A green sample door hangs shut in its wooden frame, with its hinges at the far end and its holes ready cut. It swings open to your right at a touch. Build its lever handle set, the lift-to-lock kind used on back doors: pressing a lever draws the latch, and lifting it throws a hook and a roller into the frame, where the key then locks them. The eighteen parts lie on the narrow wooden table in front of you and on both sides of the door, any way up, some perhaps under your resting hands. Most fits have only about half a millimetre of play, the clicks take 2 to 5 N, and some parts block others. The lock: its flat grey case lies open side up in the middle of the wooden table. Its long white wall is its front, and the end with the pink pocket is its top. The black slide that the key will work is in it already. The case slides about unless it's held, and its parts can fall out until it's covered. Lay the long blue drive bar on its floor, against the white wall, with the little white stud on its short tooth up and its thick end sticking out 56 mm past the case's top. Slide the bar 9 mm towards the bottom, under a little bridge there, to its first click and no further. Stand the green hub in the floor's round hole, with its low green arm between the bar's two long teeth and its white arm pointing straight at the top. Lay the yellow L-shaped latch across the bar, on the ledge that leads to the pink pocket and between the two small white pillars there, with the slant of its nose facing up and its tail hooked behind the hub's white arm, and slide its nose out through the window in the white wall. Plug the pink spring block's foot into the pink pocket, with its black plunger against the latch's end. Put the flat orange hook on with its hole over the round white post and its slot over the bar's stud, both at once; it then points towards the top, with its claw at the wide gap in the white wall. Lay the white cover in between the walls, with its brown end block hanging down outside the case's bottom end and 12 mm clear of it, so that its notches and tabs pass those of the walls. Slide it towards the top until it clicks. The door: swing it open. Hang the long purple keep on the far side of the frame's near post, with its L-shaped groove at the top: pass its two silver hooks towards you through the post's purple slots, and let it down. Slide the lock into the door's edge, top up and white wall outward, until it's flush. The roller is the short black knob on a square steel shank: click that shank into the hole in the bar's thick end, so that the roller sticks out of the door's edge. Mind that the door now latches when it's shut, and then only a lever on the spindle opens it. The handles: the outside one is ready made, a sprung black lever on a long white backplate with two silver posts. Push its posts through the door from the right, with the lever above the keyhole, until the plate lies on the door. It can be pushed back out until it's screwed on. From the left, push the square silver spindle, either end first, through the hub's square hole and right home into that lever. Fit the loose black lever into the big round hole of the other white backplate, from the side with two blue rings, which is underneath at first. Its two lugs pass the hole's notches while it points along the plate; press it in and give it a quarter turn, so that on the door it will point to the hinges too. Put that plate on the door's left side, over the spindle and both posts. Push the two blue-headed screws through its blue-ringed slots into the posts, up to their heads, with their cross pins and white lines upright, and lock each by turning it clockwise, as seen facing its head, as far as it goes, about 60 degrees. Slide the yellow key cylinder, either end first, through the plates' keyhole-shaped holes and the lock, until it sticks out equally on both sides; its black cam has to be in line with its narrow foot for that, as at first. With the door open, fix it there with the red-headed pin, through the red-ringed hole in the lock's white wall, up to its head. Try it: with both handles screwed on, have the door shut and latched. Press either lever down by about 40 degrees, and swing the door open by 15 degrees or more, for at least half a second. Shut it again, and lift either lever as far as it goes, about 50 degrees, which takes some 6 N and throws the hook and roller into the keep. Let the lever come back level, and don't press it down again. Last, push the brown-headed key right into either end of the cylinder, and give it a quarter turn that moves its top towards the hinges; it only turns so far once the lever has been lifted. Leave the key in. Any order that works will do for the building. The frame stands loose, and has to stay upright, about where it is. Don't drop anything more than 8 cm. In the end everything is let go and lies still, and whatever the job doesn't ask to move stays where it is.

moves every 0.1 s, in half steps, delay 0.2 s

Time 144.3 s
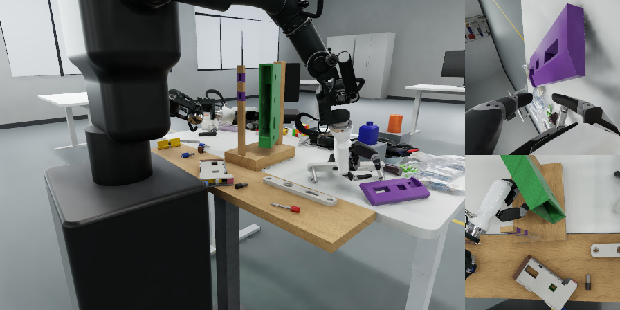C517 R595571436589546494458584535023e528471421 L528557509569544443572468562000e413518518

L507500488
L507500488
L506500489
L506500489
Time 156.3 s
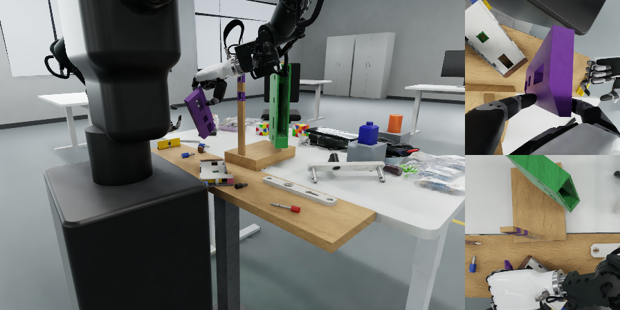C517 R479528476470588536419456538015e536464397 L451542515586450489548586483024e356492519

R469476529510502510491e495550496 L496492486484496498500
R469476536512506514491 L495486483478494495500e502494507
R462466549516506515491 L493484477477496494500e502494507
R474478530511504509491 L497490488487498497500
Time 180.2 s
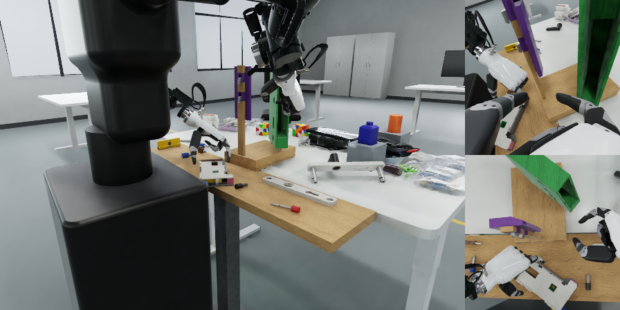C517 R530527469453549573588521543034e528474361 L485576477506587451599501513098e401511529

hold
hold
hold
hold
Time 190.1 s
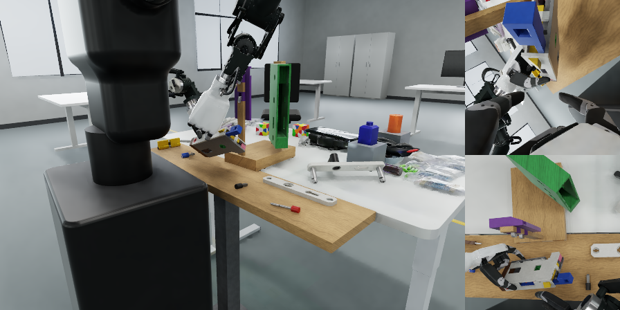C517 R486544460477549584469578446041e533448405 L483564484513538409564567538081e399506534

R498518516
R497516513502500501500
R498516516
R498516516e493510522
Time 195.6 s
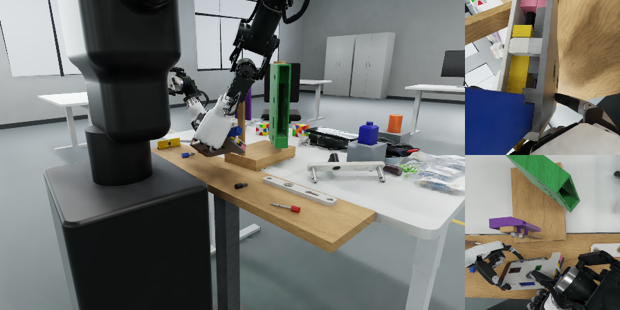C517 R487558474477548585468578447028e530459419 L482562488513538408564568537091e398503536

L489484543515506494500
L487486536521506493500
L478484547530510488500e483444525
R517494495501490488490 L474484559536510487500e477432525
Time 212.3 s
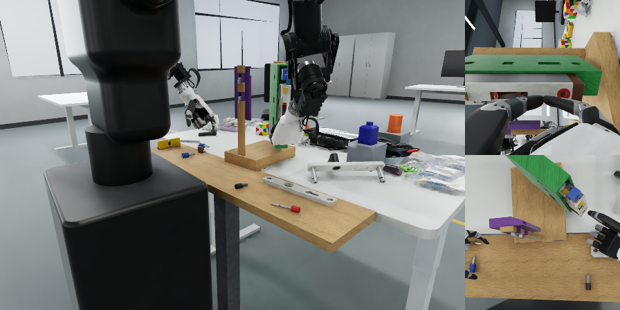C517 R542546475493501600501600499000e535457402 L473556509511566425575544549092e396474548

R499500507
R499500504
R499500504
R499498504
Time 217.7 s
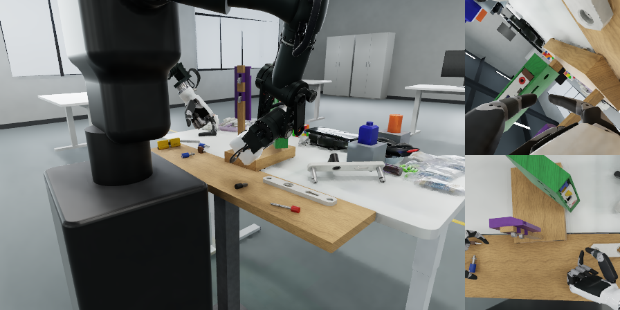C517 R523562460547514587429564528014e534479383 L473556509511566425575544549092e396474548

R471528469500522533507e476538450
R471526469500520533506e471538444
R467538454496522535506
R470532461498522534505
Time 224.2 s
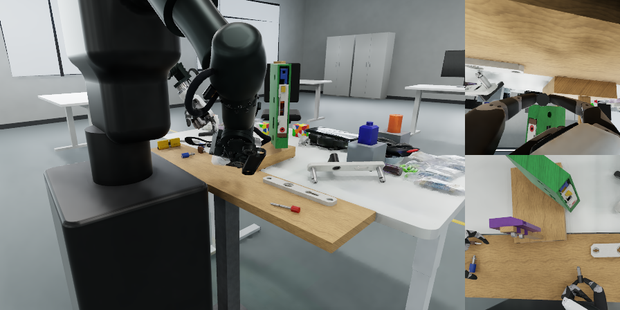C517 R507571451554553565419509559013e506501353 L473556509511566425575544549093e396474548

R522456537495472471492
R523456536495474471492
R524454531496474469492
R526454528495476468492
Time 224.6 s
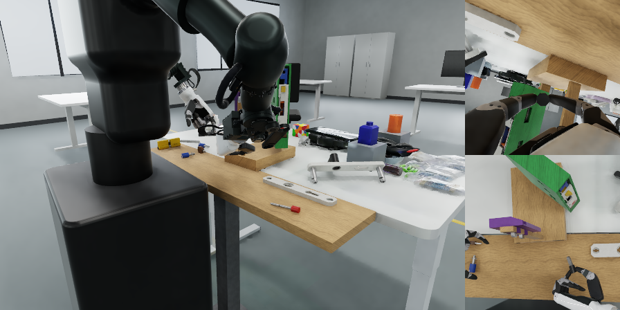C517 R510563459549547574413527540013e513497357 L473556509511566425575544549093e396474548

R528454522493478467492
R528452522496480466492
R531452519496480466492
R532450518494482465492e537454521
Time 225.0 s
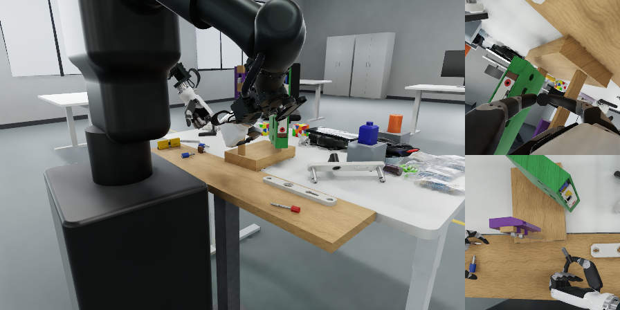C517 R514555464545540580416548524013e520492360 L473556509511566425575544549093e396474548

R535448517494484462492e537448521
R542440518495484461492
R542442515495486461492
R540444511497488462492
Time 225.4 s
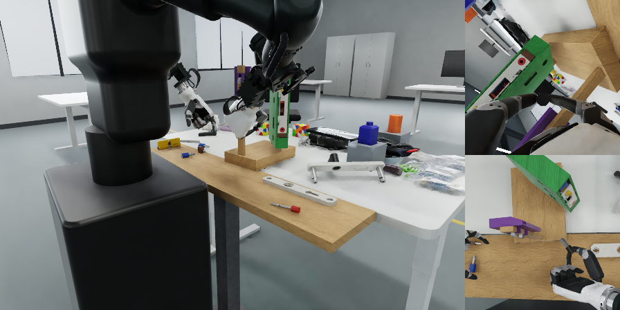C517 R520546467544533584428568511013e526485364 L473556509511566425575544549093e396474548

R538440510497488462492
R538438507495490461492e520444513
R539432508497492462492e520440513
R544420512499492459492
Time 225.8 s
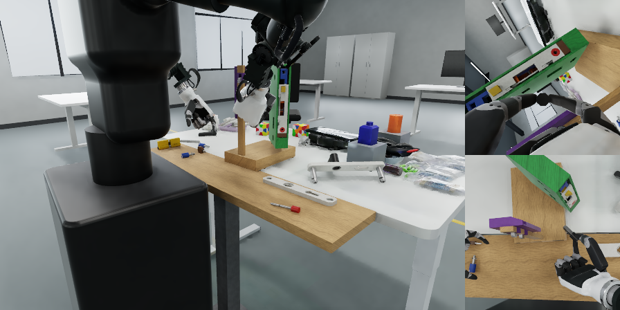C517 R527536468544525586448585502013e529478366 L473556509511566425575544549093e396474548

R541424507499492459492
R538426504499494459492
R539426503498496460492e505440507
R538424504498496460492e504434508
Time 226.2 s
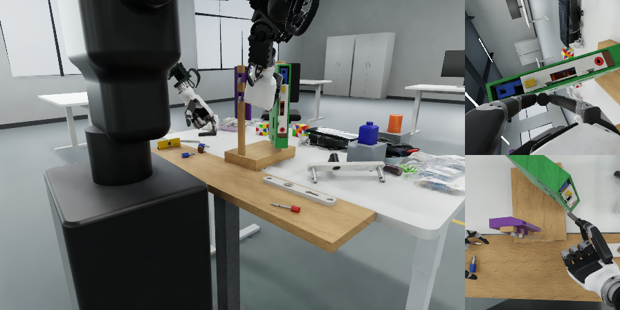C517 R535522470545514588473596498013e532468367 L473556509511566425575544549093e396474548

R532432518504496470492
R512464520503498487492
R503490515501500496492
R502492514e505472522
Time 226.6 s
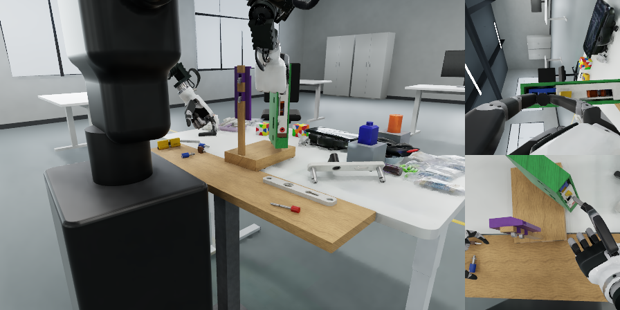C517 R541510471545505589495600497013e533459369 L473556509511566425575544549093e396474548

R503494512500500497492e504464521
R505476519503498492492
R502484517502498494492
R501494511
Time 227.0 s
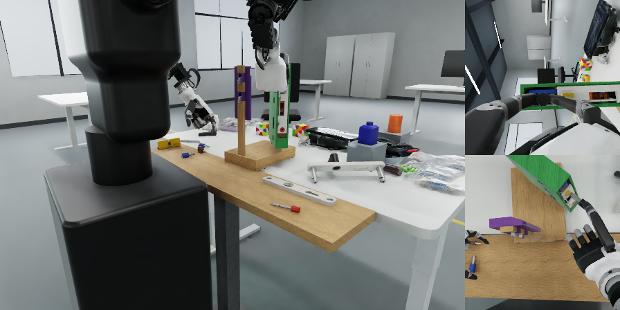C517 R542509473545504589497600497013e534456373 L473556509511566425575544549093e396474548

R501496508e502482514
R500498503e500482510
R501490506
R500496503
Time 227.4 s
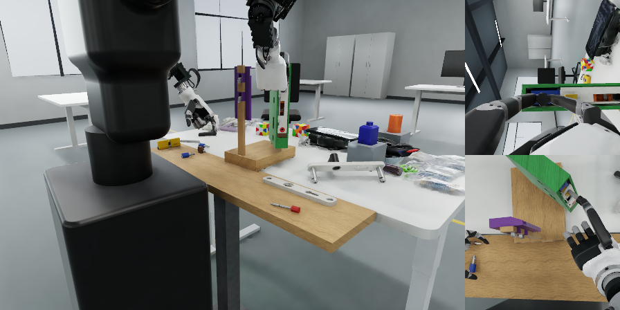C517 R542509475545504589498600496013e534454375 L473556509511566425575544549093e396474548

hold
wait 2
Re499472512
Re494444523
R501480508e489432530
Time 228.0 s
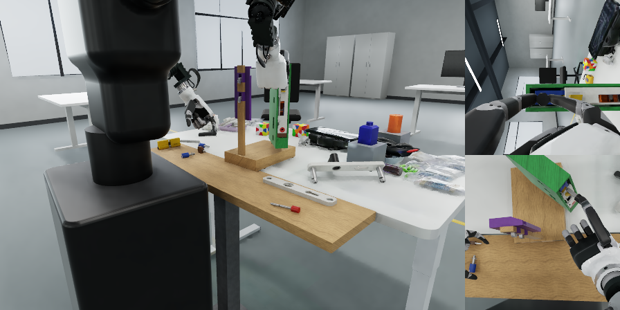C517 R542509475545504589498600496013e534452376 L473556509511566425575544549093e396474548

R502486507e487432533
R501482508
R503480510
R506494499
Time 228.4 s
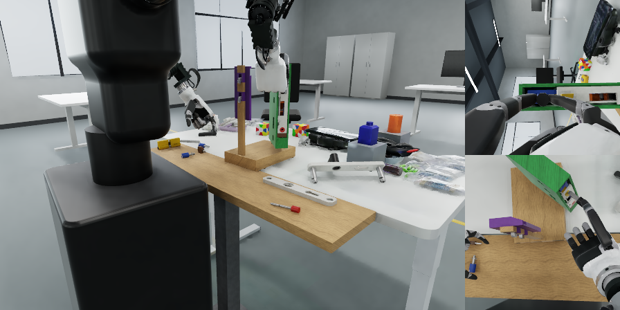C517 R541509475544505590499600495013e533443380 L473556509511566425575544549093e396474548

R504500495
hold
hold
hold
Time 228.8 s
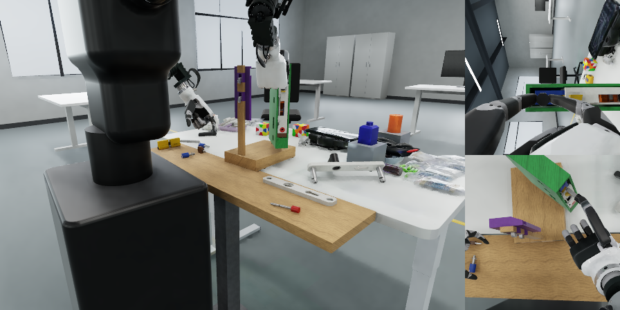C517 R542508475544503590499600497013e532441380 L473556509511566425575544549093e396474548

hold
hold
hold
hold
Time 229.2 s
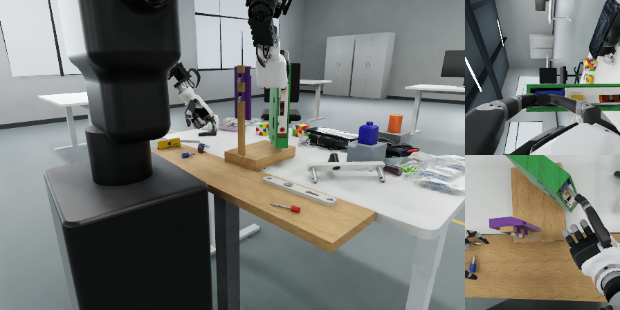C517 R542508475544503590499600497013e532440381 L473556509511566425575544549093e396474548

R501500506
R503500510
R503498512499500502492
R501498511
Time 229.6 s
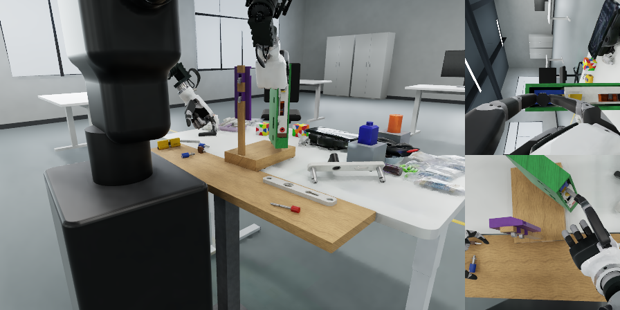C517 R542508476544503590499600497013e532440381 L473556509511566425575544549093e396474548

R503498510
R502498507
R501498506
R501498506
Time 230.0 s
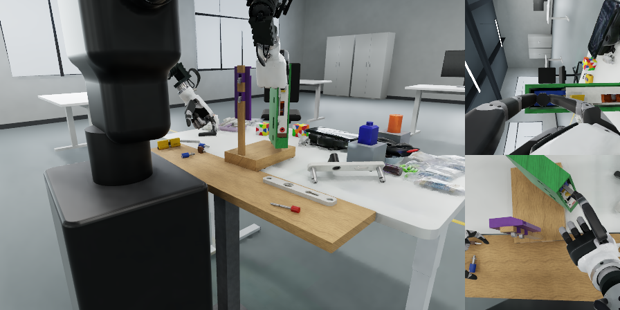C517 R542508477544504590498600496013e532439383 L473556509511566425575544549093e396474548

R502498507e497488513
R501498508e496488515
R500496510
R501498508
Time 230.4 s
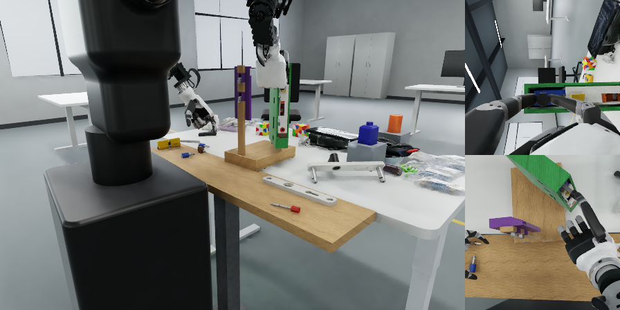C517 R542508478544504589497600496013e532439385 L473556509511566425575544549093e396474548

R502498507
R501498508
R501500508
R501500508
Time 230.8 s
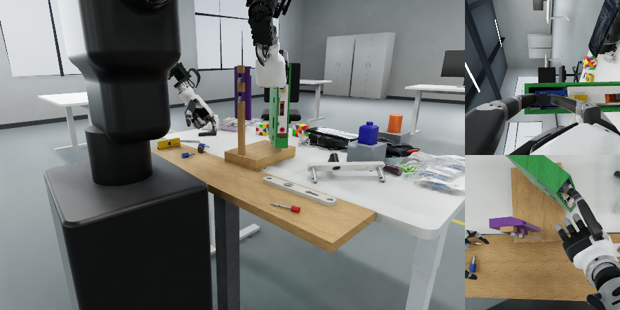C517 R542508480544504590498600496013e532438386 L473556509511566425575544549093e396474548

R501498508
R502498507
R502498507
R501498508e497490513
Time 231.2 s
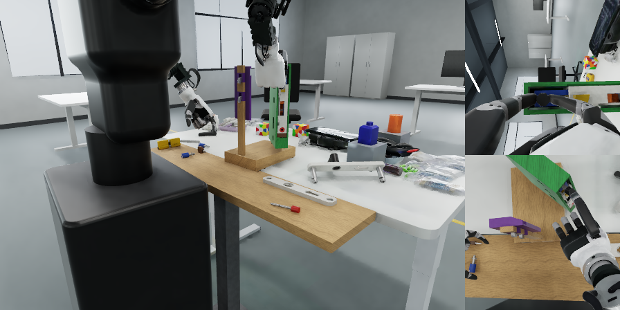C517 R542508481544504590498600496013e532438388 L473556509511566425575544549093e396474548

R501498508e496490515
R500498510
R501498508
R501498508
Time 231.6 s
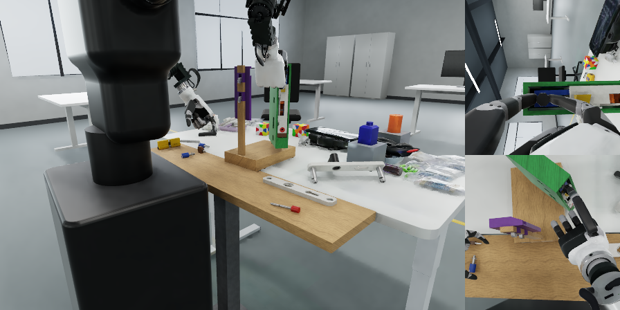C517 R542508482544504590498600496013e531437390 L473556509511566425575544549093e396474548

R499498507
R499496507503500500492
R501496506
R501496506
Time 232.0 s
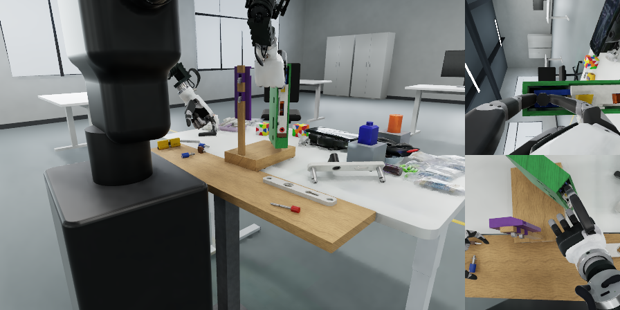C517 R541508484544504590498600496013e531437391 L473556509511566425575544549093e396474548

R500500500
hold
hold
hold
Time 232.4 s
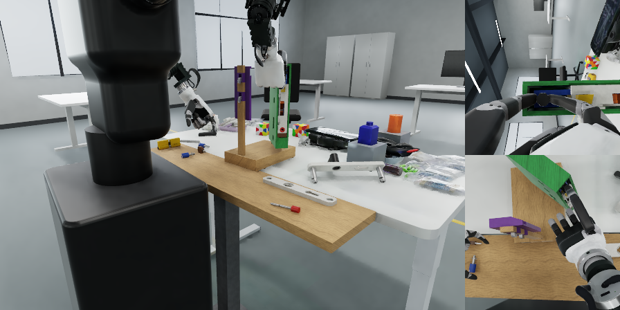C517 R541508484545504589498600497013e532437391 L473556509511566425575544549093e396474548

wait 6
R500500500499500502514
R500500500499500502510
R502498501498500499507
hold
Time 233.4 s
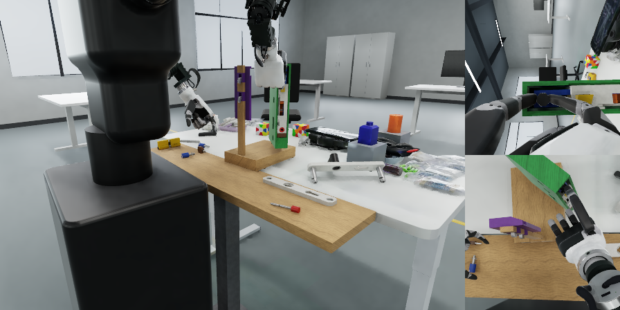C517 R541508484544504590497600497014e532437391 L473556509511566425575544549093e396474548

hold
hold
R500500497500500500510
R498500496500500500510
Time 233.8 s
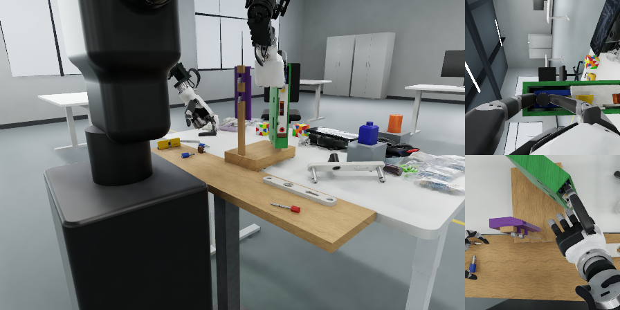C517 R541508484544504590498600497014e532437391 L473556509511566425575544549093e396474548

R498502496500500500507
R501502496500502500505
R501504496
R501504496
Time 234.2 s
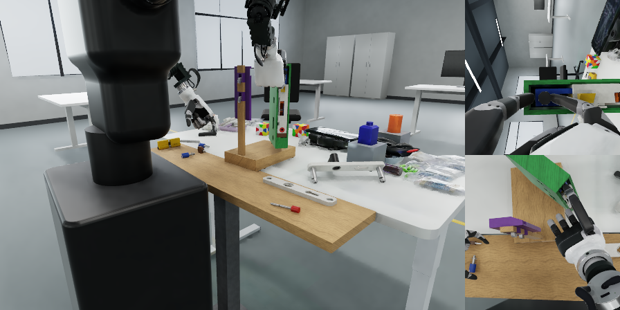C517 R541507484544503590498600497019e532437391 L473556509511566425575544549093e396474548

R500504497
R500504497
hold
hold
hold
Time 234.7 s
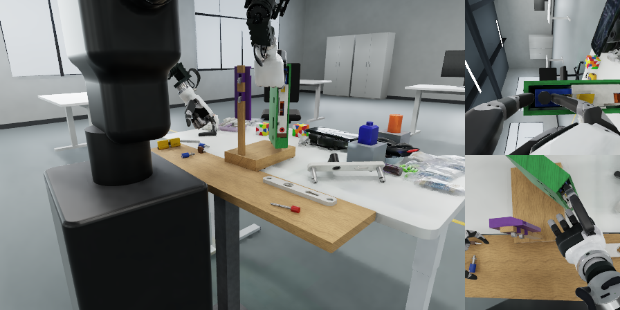C517 R541507484545504589498600497020e532437391 L473556509511566425575544549093e396474548

hold
R496502489
R490502480
R483502466
R481500457500498497500
R491472473497490485500
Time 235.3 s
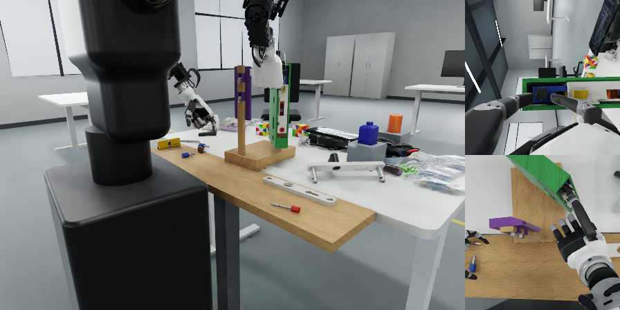C517 R540508480545504589498600497020e531437389 L473556509511566425575544549093e396474548

R503444492495484473500
R511426506496480466500
R511428509497480465500e473454486
R511428511497480465484e471456488
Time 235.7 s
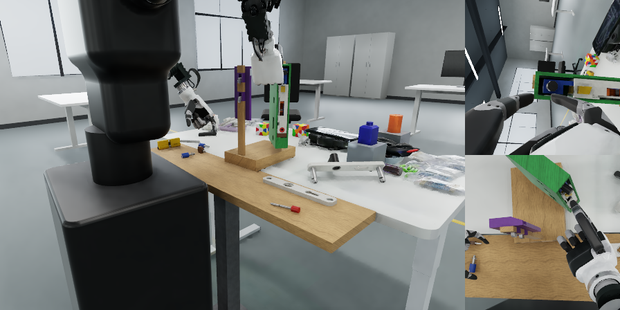C517 R538503476537502593510599493020e529433383 L473556509511566425575544549093e396474548

R506424515496478463484
R511436511494480465487
R513444510496482466500
R513452510496482466500
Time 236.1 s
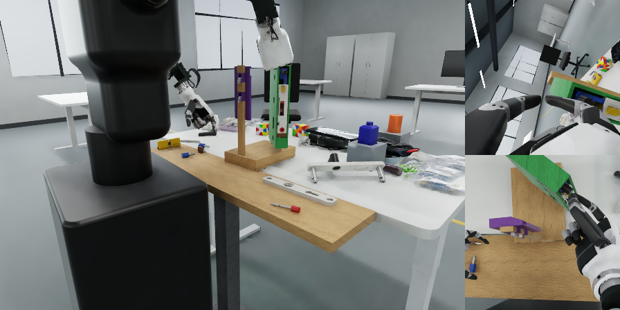C517 R539490478523499597535593493003e525426381 L473556509511566425575544549093e396474548

R511458509496480466500
R512466507495480468500
R512470507495482468500e480476502
R513474510495482468500e480474510
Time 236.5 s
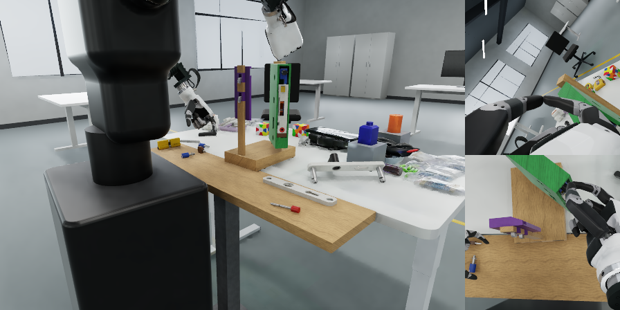C517 R541482479508499600557582496000e522423378 L473556509511566425575544549093e396474548

R505470517496478463500
R509480512494480465500
R508488509493480467500
R507490511495480468500
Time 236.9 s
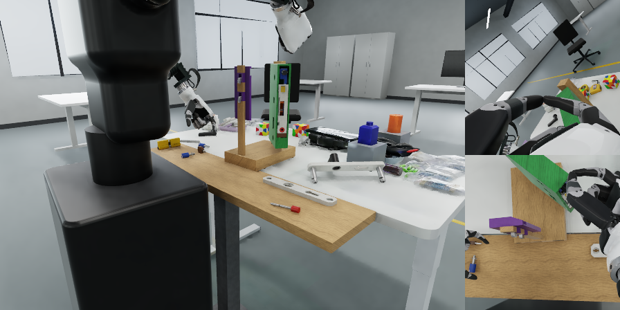C517 R544478481495503600575566502000e519420379 L473556509511566425575544549093e396474548

R507492511495480468500
R510496510493480467500
R510496510493480467500
R510496510495480468500
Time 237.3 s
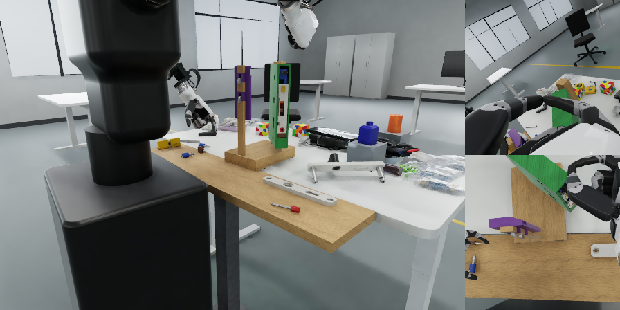C517 R545477482482511598588547511000e519419380 L473556509511566425575544549093e396474548

R510498510495480468500
R510502510493480467500
R510504510493480467500
R510508510493480467500
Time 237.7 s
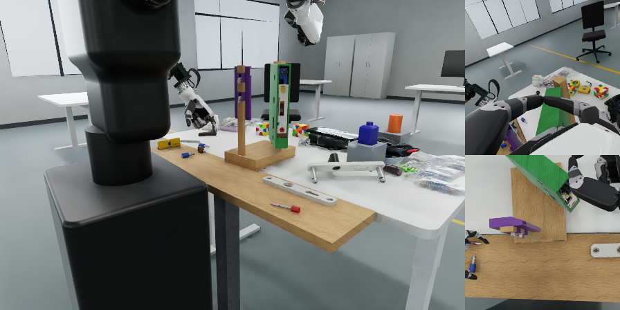C517 R547477484471520594594525523000e519419383 L473556509511566425575544549093e396474548

R508514509493482467500
R508522509493482467500
R510528510492480468500
R510540510492480468500
